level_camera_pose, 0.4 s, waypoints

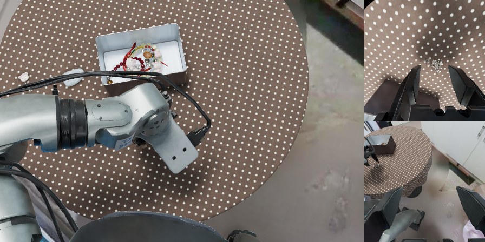R 288 526 7, -23 56 80, 97 10 21, 82. L -49 687 155, 0 100 -1, -78 0 -62, 43. Camera 718, 0 97 25, 100 0 0
R572632252477556580597510521082 L488672289500600499422500438043

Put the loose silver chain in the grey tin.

L488677289500600500421500438043
